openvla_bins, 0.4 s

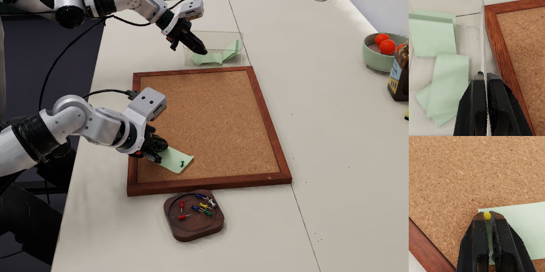R -82 17 829, 49 16 86, 76 40 -51, 5. L -4 -212 1066, 75 56 36, -10 63 -77, 2. Camera 571, -1 -77 -64

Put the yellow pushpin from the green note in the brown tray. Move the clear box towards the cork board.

130 124 125 128 128 128 0 128 128 128 128 128 128 0
